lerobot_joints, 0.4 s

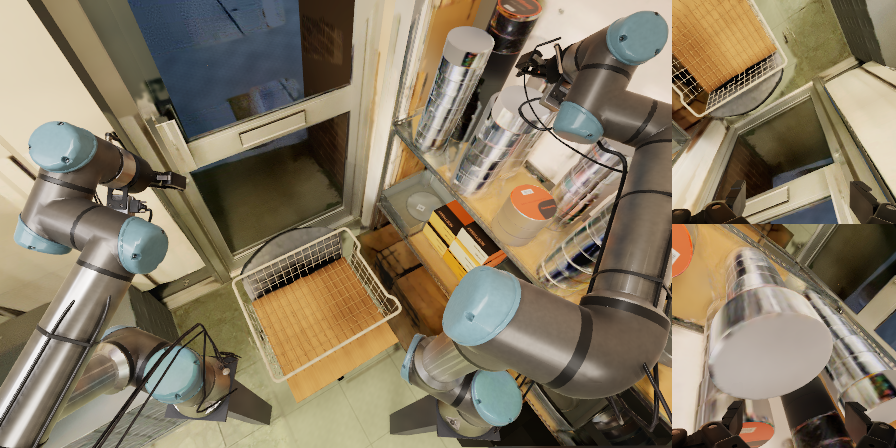R joints 65 -92 79 -117 -75 7, 638 -432 454, 68 -3 -73, 33 90 28, 87. L joints 73 -127 112 -102 -81 -16, 369 427 314, 47 1 -88, -3 100 0, 88. Camera -119 11 966, 54 1 -84, 6 -100 2
{"right_j1.pos": 64.8, "right_j2.pos": -92.2, "right_j3.pos": 78.7, "right_j4.pos": -117.0, "right_j5.pos": -74.9, "right_j6.pos": 7.1, "right_grip.pos": 99, "left_j1.pos": 73.1, "left_j2.pos": -126.6, "left_j3.pos": 112.5, "left_j4.pos": -102.3, "left_j5.pos": -81.4, "left_j6.pos": -16.3, "left_grip.pos": 100}

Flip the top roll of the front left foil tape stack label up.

{"right_j1.pos": 54.9, "right_j2.pos": -111.6, "right_j3.pos": 116.1, "right_j4.pos": -161.2, "right_j5.pos": -61.6, "right_j6.pos": 52.2, "right_grip.pos": 100, "left_j1.pos": 73.1, "left_j2.pos": -126.6, "left_j3.pos": 112.5, "left_j4.pos": -102.3, "left_j5.pos": -81.4, "left_j6.pos": -16.3, "left_grip.pos": 100}
